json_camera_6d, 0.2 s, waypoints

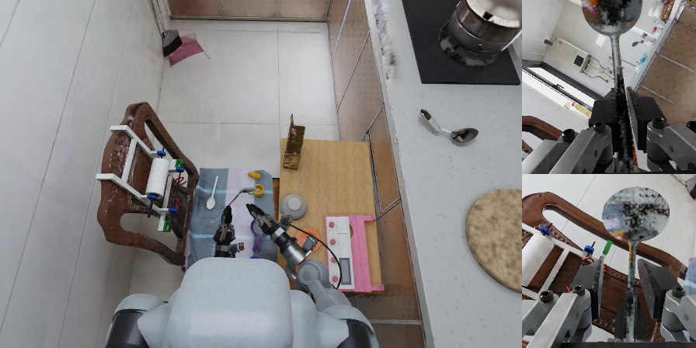R -35 109 1116, -67 -65 35, 42 6 90, 32. L -117 123 1175, 12 -99 7, 50 12 86, 9. Camera 1420, 1 -41 -91
{"right": {"position": [-0.035, 0.109, 1.116], "rotation": [0.611, -0.755, -0.239, 0.423, 0.056, 0.904], "gripper": 0.032}, "left": {"position": [-0.117, 0.123, 1.175], "rotation": [0.857, 0.070, -0.511, 0.500, 0.124, 0.857], "gripper": 0.009}}

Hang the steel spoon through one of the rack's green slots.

{"right": {"position": [-0.035, 0.110, 1.116], "rotation": [0.611, -0.755, -0.240, 0.424, 0.056, 0.904], "gripper": 0.031}, "left": {"position": [-0.112, 0.112, 1.162], "rotation": [0.866, 0.128, -0.483, 0.475, 0.087, 0.875], "gripper": 0.000}}
